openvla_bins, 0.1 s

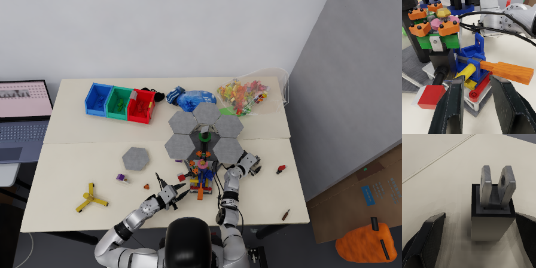R 242 125 1166, 69 -30 65, 63 69 -35, 66. L -61 212 1003, 79 -37 49, 56 76 -32, 23. Camera 1102, 1 -47 -88

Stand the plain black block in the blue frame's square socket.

127 128 128 127 128 128 81 128 128 128 128 128 128 73
